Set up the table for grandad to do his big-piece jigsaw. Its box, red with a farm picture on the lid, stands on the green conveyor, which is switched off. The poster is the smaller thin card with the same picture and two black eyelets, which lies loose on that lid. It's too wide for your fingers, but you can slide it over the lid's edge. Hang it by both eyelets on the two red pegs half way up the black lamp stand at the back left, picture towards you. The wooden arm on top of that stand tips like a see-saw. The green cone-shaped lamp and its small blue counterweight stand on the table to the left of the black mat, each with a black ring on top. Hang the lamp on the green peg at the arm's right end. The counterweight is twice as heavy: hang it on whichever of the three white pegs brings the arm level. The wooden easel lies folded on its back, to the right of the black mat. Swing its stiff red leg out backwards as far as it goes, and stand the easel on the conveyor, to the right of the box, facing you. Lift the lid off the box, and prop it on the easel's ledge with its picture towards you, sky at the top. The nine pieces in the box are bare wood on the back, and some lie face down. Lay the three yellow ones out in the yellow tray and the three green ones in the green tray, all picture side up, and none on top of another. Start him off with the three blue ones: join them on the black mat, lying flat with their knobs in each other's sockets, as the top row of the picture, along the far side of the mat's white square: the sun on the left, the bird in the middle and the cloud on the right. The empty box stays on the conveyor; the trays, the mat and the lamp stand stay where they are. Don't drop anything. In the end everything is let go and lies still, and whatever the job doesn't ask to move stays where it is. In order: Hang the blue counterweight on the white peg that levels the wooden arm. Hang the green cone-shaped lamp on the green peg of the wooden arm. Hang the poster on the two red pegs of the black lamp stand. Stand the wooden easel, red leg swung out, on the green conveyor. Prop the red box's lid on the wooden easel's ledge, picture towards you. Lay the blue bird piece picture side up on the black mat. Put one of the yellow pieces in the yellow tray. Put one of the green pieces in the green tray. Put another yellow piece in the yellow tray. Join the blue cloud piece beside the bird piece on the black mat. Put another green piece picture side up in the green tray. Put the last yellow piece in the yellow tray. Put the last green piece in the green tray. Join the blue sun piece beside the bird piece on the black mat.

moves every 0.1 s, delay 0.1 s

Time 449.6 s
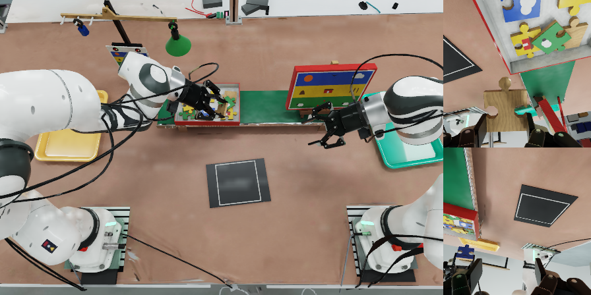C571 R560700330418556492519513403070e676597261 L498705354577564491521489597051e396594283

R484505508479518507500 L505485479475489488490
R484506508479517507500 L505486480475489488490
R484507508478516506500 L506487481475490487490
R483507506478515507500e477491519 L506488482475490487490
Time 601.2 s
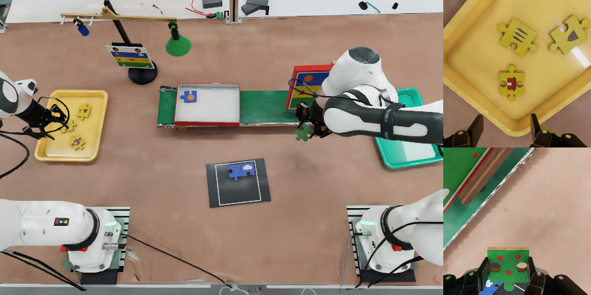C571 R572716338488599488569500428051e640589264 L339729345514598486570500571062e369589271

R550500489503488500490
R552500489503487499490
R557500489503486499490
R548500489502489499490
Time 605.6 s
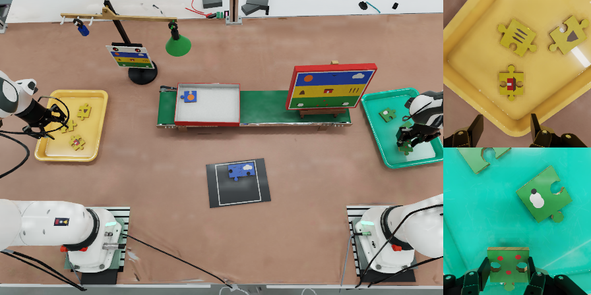C571 R675752337497598479600502492051e645593287 L339728345514598486571500571062e369589271

R497516498501496500490
R498516498501496500490
R499514497500496499490
R500511496500496499490
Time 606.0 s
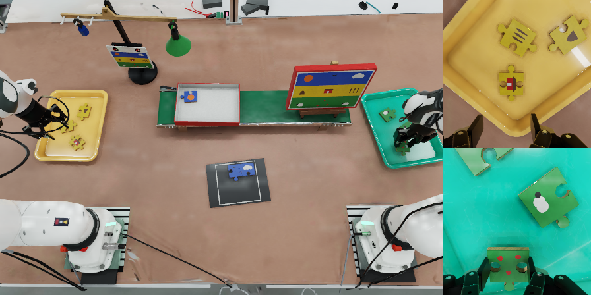C571 R675755338496598479600502492051e642594291 L339728345514598486571500571062e369589271

R500509496501496500490
R499507497501496500490
R499506497501496500490
R499506497501496500490
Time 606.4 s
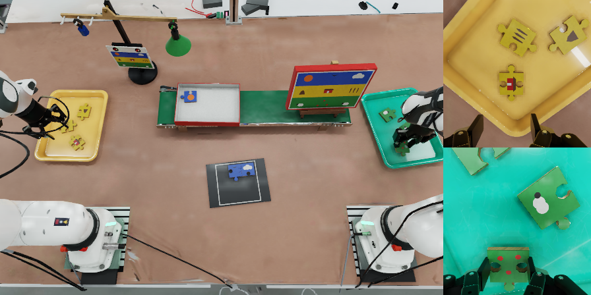C571 R675756338497598479600501493051e641595293 L339728345514598486571500571062e369589271

R499506496501497500490
R499505495501498501514
R498503495500499501510
R498501496500500501510
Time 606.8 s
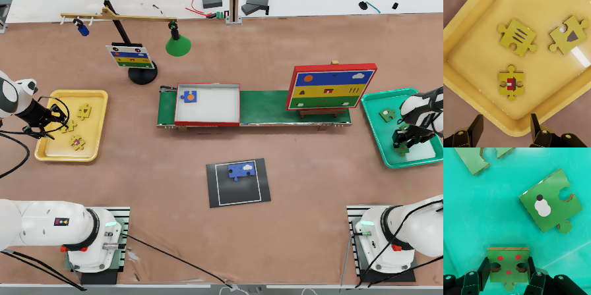C571 R675757337498598479600501496057e641596294 L339728345514598486571500571062e369589271

R498500498
R498499500
R498499500
R498499500
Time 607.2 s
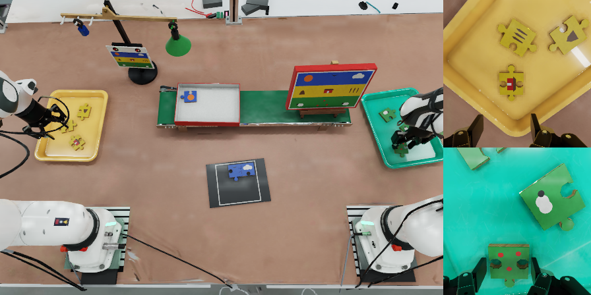C571 R675757337498598479600502496061e641596294 L339728345514598486571500571062e369589271

R498498500
R498498500
R499498501
R499498501
R499498501
R499498501
R499498501
R499498501
R499498501
R499499500
R499499500
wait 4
R500488498 L515498504500497499500
R500476499 L529497508500494499500
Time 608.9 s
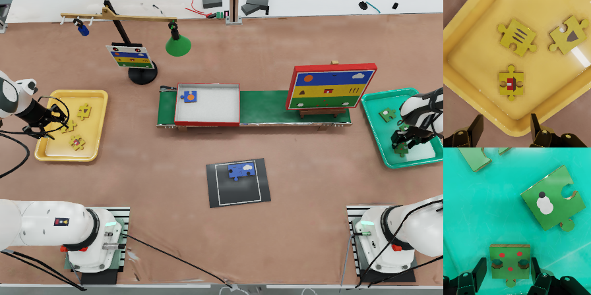C571 R675757337497598480600502496061e642595291 L339728346514598486571500571062e369589271

R499464499 L543495511500491500500
R496468500 L537495509500492500500
R494465500 L541494508501492500500
R495464499 L543493507501491500500
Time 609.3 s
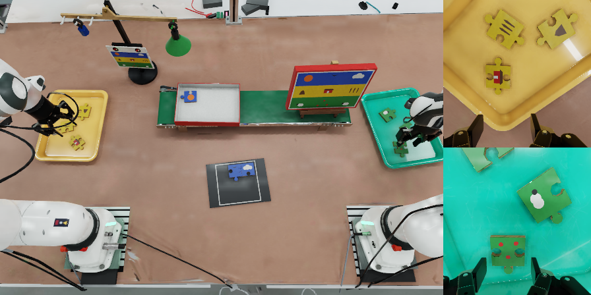C571 R675749337497598480600503496061e647592282 L349728349514598485566501575062e370589271

R497461498 L549491508502489500500
R499470499 L540492505502491499500
R501468499 L542491505503491499500
R504465499 L543491505503490499500
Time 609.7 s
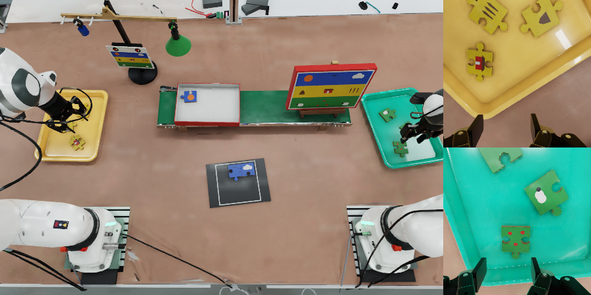C571 R673740337495598481600505497061e654590268 L360727352515598485561502579062e372589271

R505461498499501496500 L548491506503488500500
R506468500499501496500 L539492504503491500500
R507477502499501496500 L540492505503491500500
R509486502499501496500 L541492506504489500500
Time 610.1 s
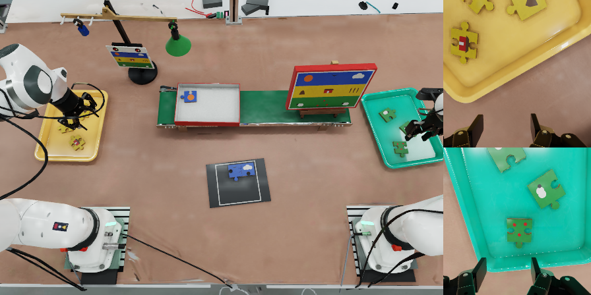C571 R672731337493598482600506496061e657591259 L372726355516598486555503584062e374589271

R510493501498500495500 L546492508504488500500
R511496500497500494500 L537493505504490500500
R511497500497500494500 L538492505503491500500
R509497501498501495500 L540492507503490500500
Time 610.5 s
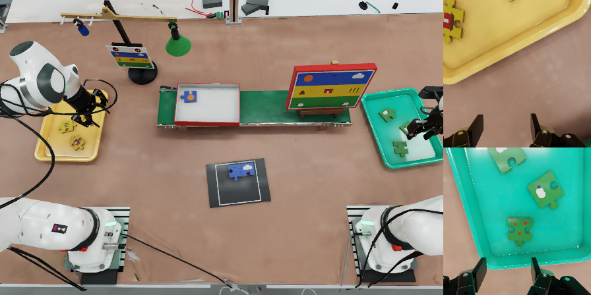C571 R673730337494598482600505497061e658591256 L382725357517598487549503587062e375589271

R507497502498500497500 L545491509503488500500
R505499501 L536491508504490500500
R504501500 L537491509503490500500
R503502500 L539491510503490500500
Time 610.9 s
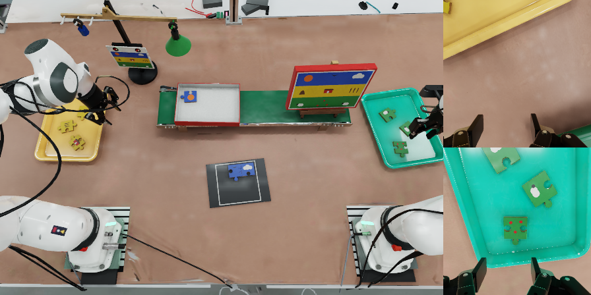C571 R674729337497598480600503496061e658591256 L393724359518598489542503591062e377589271

R502503500 L544491512503488500500
R502503500 L535493510503491500500
R501502500 L537495511503491500500
R501502501 L538496512502490500500
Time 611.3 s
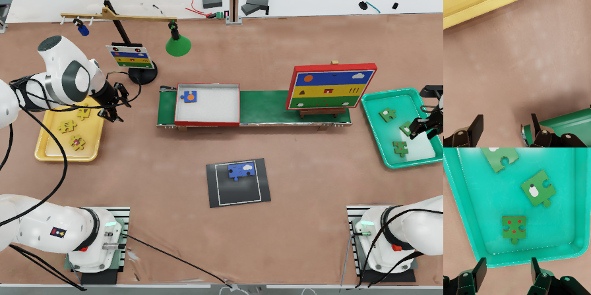C571 R675729337497598479600502496061e658591257 L405721361518598492534502594062e379589271

L544496515502488500500
L535498513502490500500
R498500502 L537499514502490500500
R498500501 L539500515501490500500
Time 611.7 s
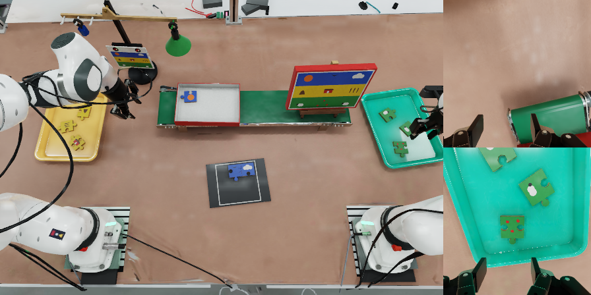C571 R675730337498598479600501496061e657591258 L416720364519598494527501596062e381589272

R498500501 L545499516501488500500
R498500501 L536500514501491500500
R498500501 L538500514502490500500
R498500501 L540499515502490500500
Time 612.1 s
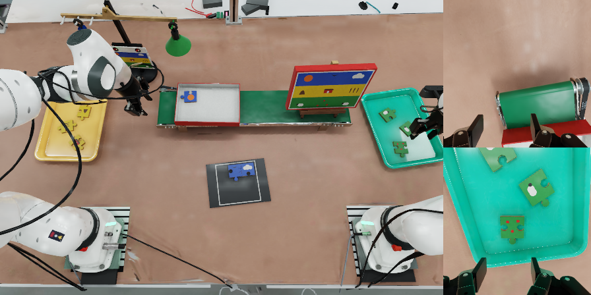C571 R675730337498598479600501496061e657591258 L426719366519598495520502598062e383590275

R498500501 L545498516502488499500
R498500501 L536499514501491499500
R498500501 L538499514501490499500
R498500500 L539499516501489500500
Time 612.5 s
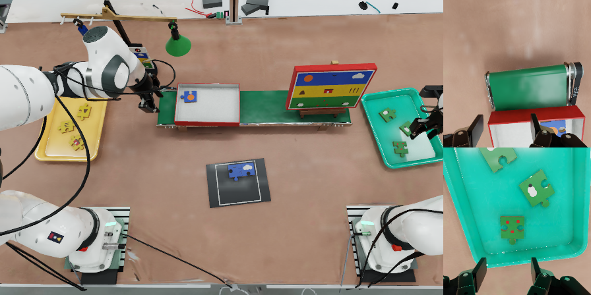C571 R675730337498598479600501497061e657591258 L438718369519598496512502599062e386591278

R498500500 L545498517502488500500
R498500500 L536499514502491500500
R498500500 L535504519502492500500
R498500500 L533508525502492501500
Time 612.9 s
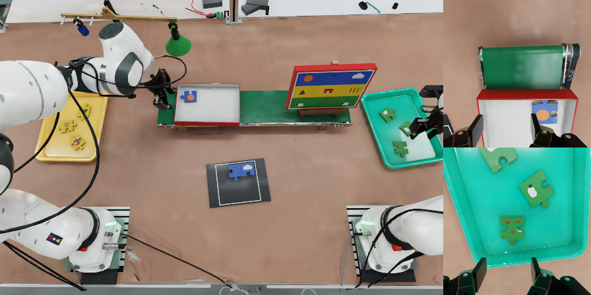C571 R675730337498598479600501497061e657591258 L450717372521598497503502600062e390592283

R498500500 L534510529502491501500
R498500500 L527510525502493501500
L519514525502495502500
L510515525503497502500
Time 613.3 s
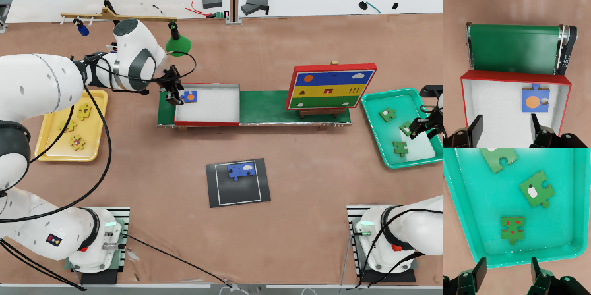C571 R675730337498598479600501497061e657591258 L458719376522598498498503600062e393595288

L505515525503498502500
L503513524503498502500
L501511521503498503500
L500509520503498503500
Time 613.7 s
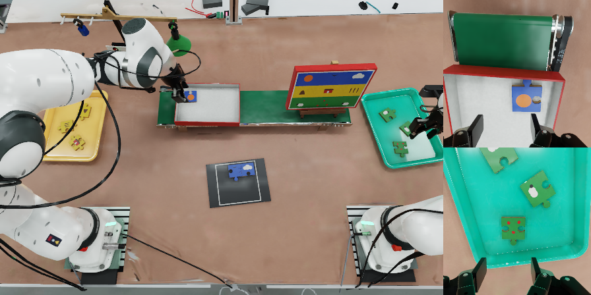C571 R675730337498598479600502496061e657591258 L461723382522598498497503600062e396598294

L498507518503498503500
L498507517503498502500
L498506516503498502500
L498507516504499502500
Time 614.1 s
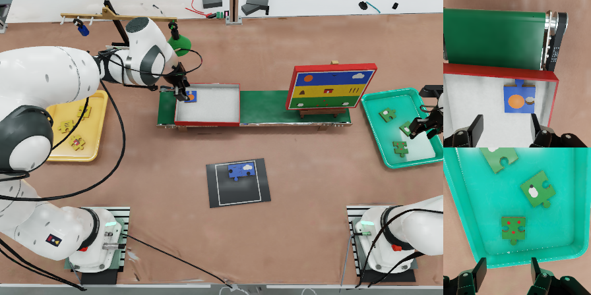C571 R675730337498598479600502497061e657591258 L462725384522598498496503600062e398600296

L497505514504499502500
L496503512503499502500
L496502510503499503500
L495500509503499503500
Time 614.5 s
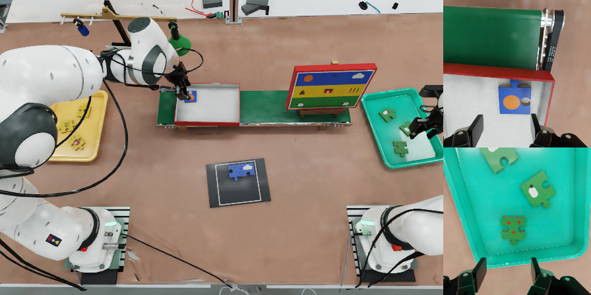C571 R675730337498598479600502497061e657591258 L462726386522598498496503600062e398601298

L495500508503499503500
L495500507503499503500
L496501506503499502500
L498501504
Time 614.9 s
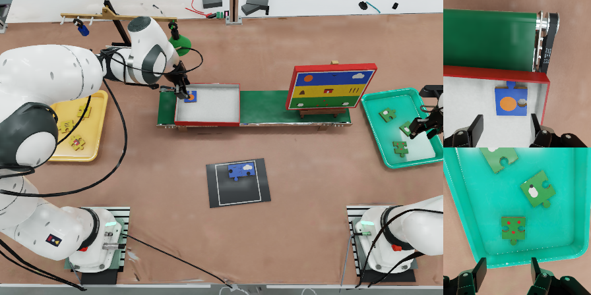C571 R675730337498598479600502497061e657591258 L461726387520598500496501600062e398601298

hold
hold
hold
L500500498
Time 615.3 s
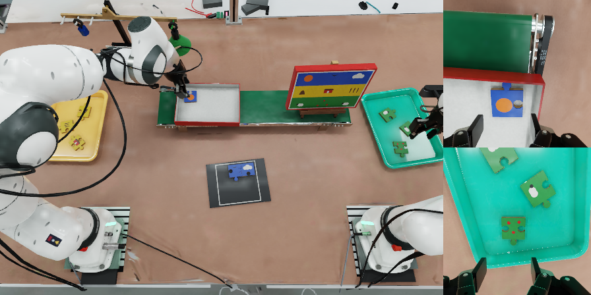C571 R675730337498598479600502497061e657591258 L461726388520598501495500600062e398601298

hold
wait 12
L502506498
L504513497500501500500
L504513497
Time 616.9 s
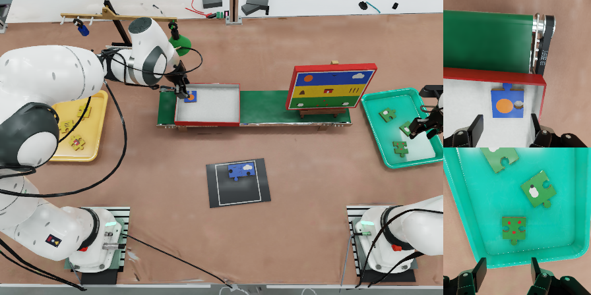C571 R675730337497598480600502497061e657591258 L461727388520598501495500600062e399601298

L504517499
L504519501
L504521503
L504518503
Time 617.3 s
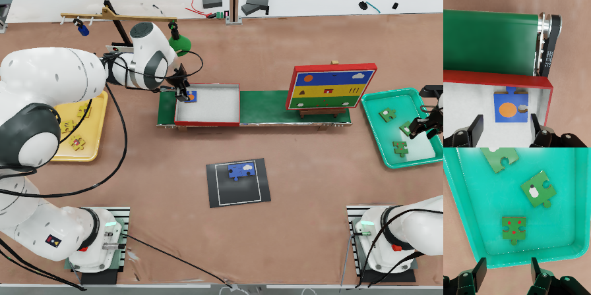C571 R675730337497598480600502497061e657591258 L461730386519598502495499600062e399602299

L505517503
L505515503
L505515503
L505516503
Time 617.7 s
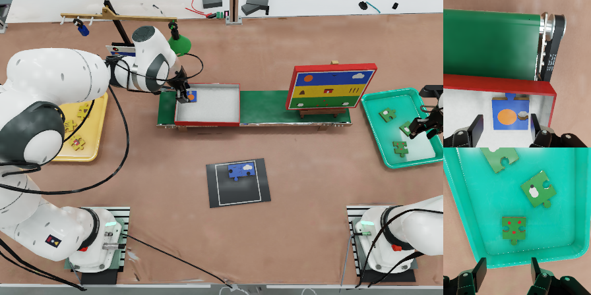C571 R675730337497598480600502497061e657591258 L461733387518598502495499600062e400603300

L506517503
L506514503
L506511503
L506508503
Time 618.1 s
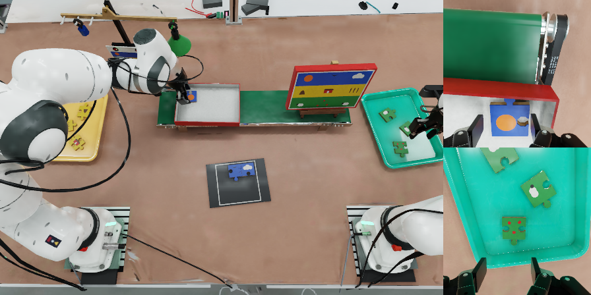C571 R675730337497598480600502497061e657591258 L460736387518598502495499600062e401604301

L506507503499502498500
L506506503499502498500
L506506503
L506504504
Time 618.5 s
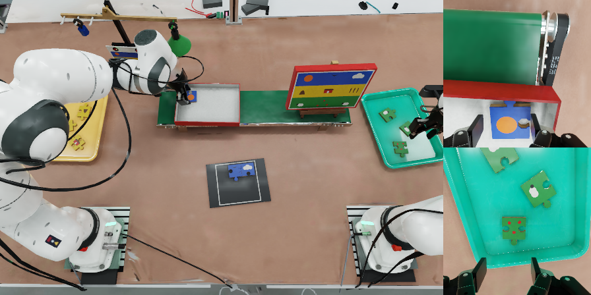C571 R675730337497598480600502497061e657591258 L461737386518598501497499600062e401604302

L505502504
L503501503
L501499501500500499460
L499499500500500500460
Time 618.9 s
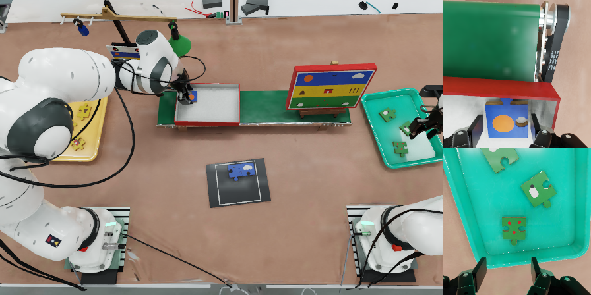C571 R675730337497598480600502497061e657591258 L462738388520598501497500600062e402605303

L499498499500500500460
L499498498500500500460
L499498498500500500460
L499498498500500500460
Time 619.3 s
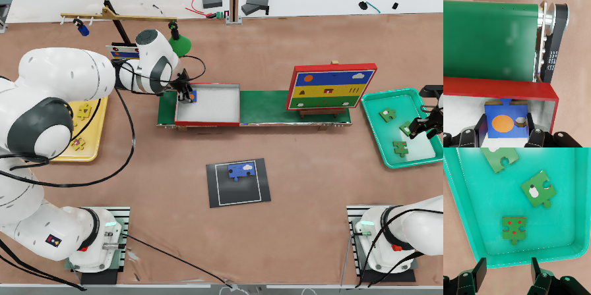C571 R675730337497598480600502497061e657591258 L462738388520598501497500600051e402605303

L499498498
L499498498
L499498498
L499498498
L499498498
L499498498
L499498498
L499499498
L499499498
L499500498
L499500498
hold
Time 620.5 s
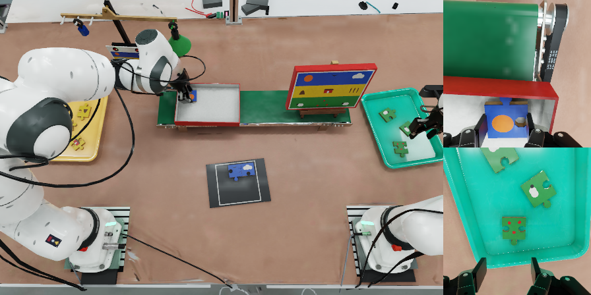C571 R675730337497598480600502497061e657591258 L462738388520598501497500600051e402605303

hold
L500478493
L500456488
L500444468
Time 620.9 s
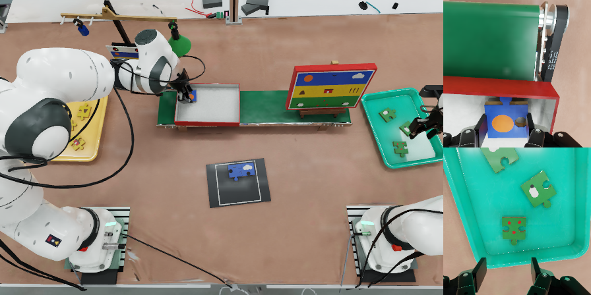C571 R675730337497598480600502497061e657591258 L462735387520598501497499600051e400603300

L498440449
L499452440499506503490
L500464439498513505490
L499480457499512505490
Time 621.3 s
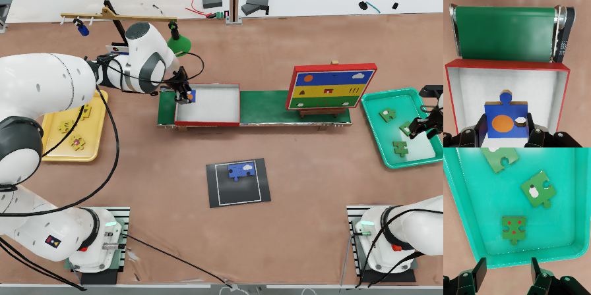C571 R675730337497598480600502497061e657591258 L464718373521598499502500600051e395596289

L500492473500516507490
L500501484500521508490
L503504487500525509490
L506504488500527509490
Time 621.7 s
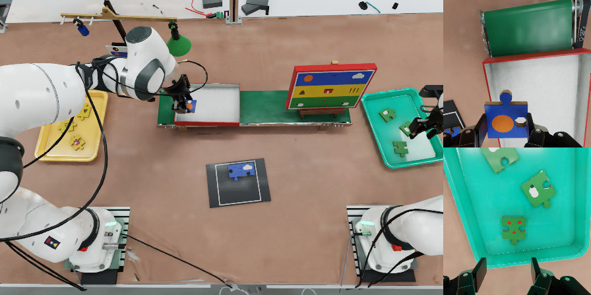C571 R675730337497598480600502497061e657591258 L464716364518598495517501598051e393593282

L509502490500528509490
L511501492500528510490
L511502493500528510490
L512503495500528510490
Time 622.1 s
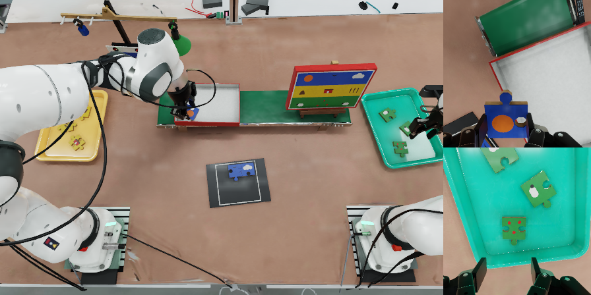C571 R675730337497598480600502497061e657591258 L466716357510599491543504590051e394593281

L512505495500528510490
L512506496500528510490
L512506496500528510490
L512506497500528509490
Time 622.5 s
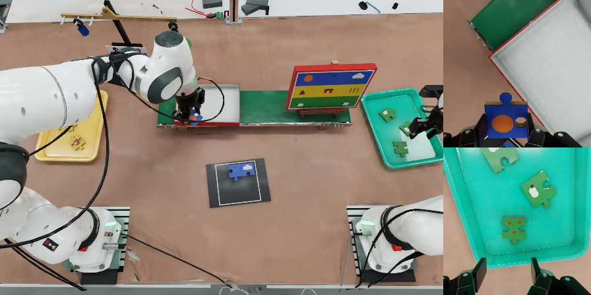C571 R675730337497598480600502497061e657591258 L469715351500599489569508572051e396593282

L512506497500528509490
L512505497500528510490
L512505497500528510490
L513505497500528510490
